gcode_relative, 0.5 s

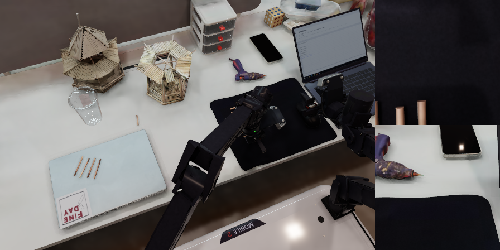R 320 -375 132, 94 -3 -35, -4 -100 0, 58. L 299 -178 20, 10 -33 -94, -99 2 -11, 11. Camera -69 208 872, 49 -20 -85, -37 -93 0

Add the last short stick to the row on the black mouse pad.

T1 G91 G1 X0.0 Y0.0 Z0.0 A0.0 B0.0 C0.0 S58.5
T2 G91 G1 X7.9 Y7.8 Z38.6 A-3.4 B-1.7 C2.6 S10.4
